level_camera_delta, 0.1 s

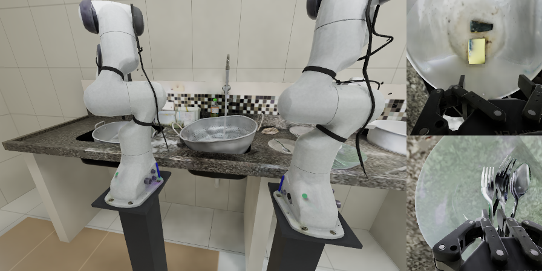R 637 388 768, -15 98 -9, -86 -18 -48, 21. L -511 324 1146, 2 100 4, 37 -5 93, 88. Camera 628, 0 37 93, 100 0 0

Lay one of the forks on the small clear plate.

R500500500500500500500 L500500500500500500500
